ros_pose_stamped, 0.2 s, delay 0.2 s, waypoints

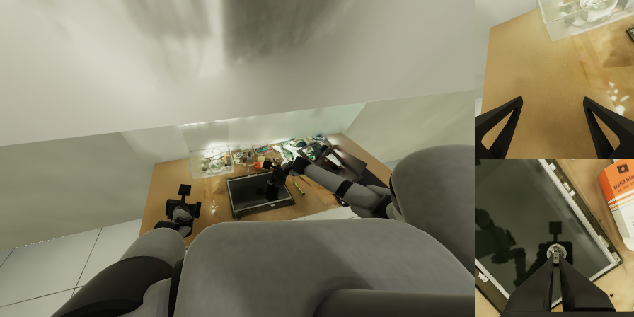R 490 -161 31, 15 31 -94, 90 -43 0, 8. L 344 280 79, 72 14 -68, -1 -98 -21, 89. Base. Camera 64 61 672, 69 -3 -73, -3 -100 2
right_pose: {position: {x: 0.4895, y: -0.1608, z: 0.0307}, orientation: {x: -0.831, y: -0.527, z: -0.148, w: 0.095}}
right_gripper: {position: 0.0076}
left_pose: {position: {x: 0.3436, y: 0.2795, z: 0.0791}, orientation: {x: -0.915, y: 0.047, z: -0.389, w: 0.097}}
left_gripper: {position: 0.0888}
base: {forward: 0.0000, left: 0.0000, turn_left: 0.000}

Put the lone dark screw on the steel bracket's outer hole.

right_pose: {position: {x: 0.4900, y: -0.1612, z: 0.0249}, orientation: {x: -0.831, y: -0.528, z: -0.148, w: 0.095}}
right_gripper: {position: 0.0080}
left_pose: {position: {x: 0.3435, y: 0.2797, z: 0.0786}, orientation: {x: -0.913, y: 0.047, z: -0.393, w: 0.094}}
